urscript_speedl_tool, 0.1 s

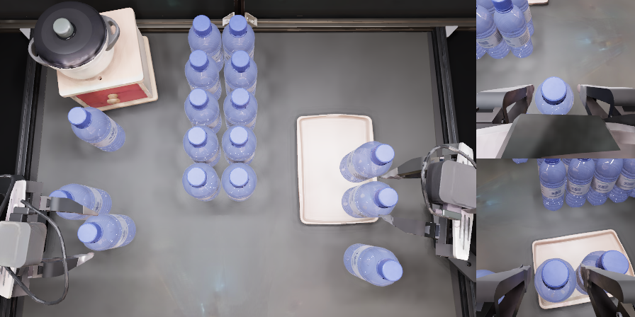R 222 533 38, -68 72 12, 17 0 99, 56. L -235 539 -18, 68 73 -2, -3 0 -100, 55. Camera 688, -1 98 18, 100 1 0

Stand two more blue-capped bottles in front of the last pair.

speedl(in_tool([-0.002, -0.002, 0.003, 0.00, -0.03, 0.02]), a=5) # right
rq_move(2) # right
speedl(in_tool([-0.008, -0.003, 0.002, 0.00, 0.00, 0.00]), a=5) # left
rq_move(0) # left
